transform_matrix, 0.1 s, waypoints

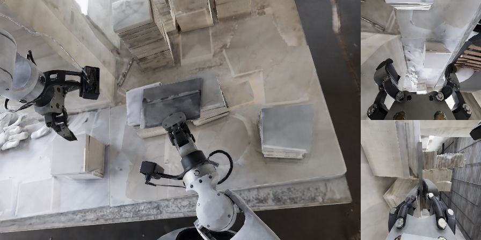R 434 0 115, 86 51 1, 0 0 100, 3. L 418 231 180, 0 0 -100, -97 -23 0, 119. Camera 193 -213 732, 34 28 -90, 9 -96 -26
right matrix: -0.508 -0.004 0.861 0.434 0.861 -0.004 0.508 0.000 0.001 1.000 0.006 0.115; gripper: 0.003
left matrix: 0.229 -0.974 0.002 0.418 -0.974 -0.229 0.000 0.231 0.000 -0.002 -1.000 0.180; gripper: 0.119

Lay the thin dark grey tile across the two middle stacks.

right matrix: -0.506 -0.003 0.863 0.434 0.863 0.002 0.506 0.000 -0.003 1.000 0.002 0.114; gripper: 0.000
left matrix: 0.219 -0.976 0.001 0.418 -0.976 -0.219 0.001 0.230 -0.001 -0.001 -1.000 0.180; gripper: 0.120
